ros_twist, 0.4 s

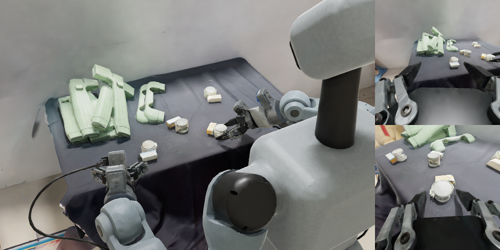R 513 -91 20, 61 50 -61, 63 -78 0, 77. L 418 314 154, 92 -29 -27, -30 -95 2, 101. Camera -367 515 900, 69 -37 -62, -47 -88 0

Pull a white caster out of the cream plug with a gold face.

right_twist: {linear: {x: 0.004, y: 0.006, z: -0.002}, angular: {x: 0.00, y: 0.00, z: 0.01}}
right_gripper: {position: 0.076}
left_twist: {linear: {x: 0.000, y: 0.000, z: 0.000}, angular: {x: 0.00, y: 0.00, z: 0.00}}
left_gripper: {position: 0.101}
